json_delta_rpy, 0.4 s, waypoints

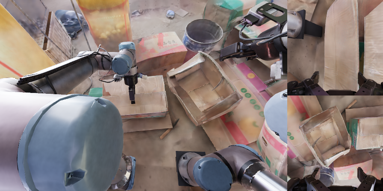R 375 -297 622, 48 3 -87, -3 100 2, 88. L 361 84 281, -50 -5 -87, 86 9 -50, 88. Camera 72 -2 938, 43 3 -90, 3 -100 -2

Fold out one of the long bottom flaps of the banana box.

{"left": {"position": {"x": -78.9, "y": -8.7, "z": 76.3}, "rotation": {"roll": 0.4, "pitch": -3.6, "yaw": 0.0}}}
